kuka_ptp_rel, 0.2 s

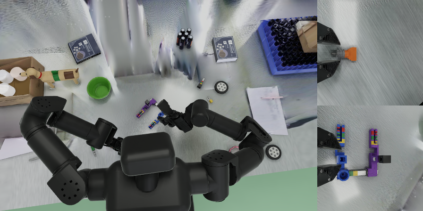R joints -31 -53 50 -133 -94 62 -45, 329 -73 106, 35 36 -87, 71 -71 -1, 30. L joints -102 41 -151 -144 38 37 -2, 144 120 31, -13 -30 -95, -89 46 -2, 31. Camera 43 -41 1224, 30 -1 -96, -4 -100 -1

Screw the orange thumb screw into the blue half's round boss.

R: GRIP(30.9)
L: PTP_REL {A1 1.98, A2 -0.93, A3 0.70, A4 1.24, A5 0.02, A6 0.12, A7 0.74}
L: GRIP(30.7)
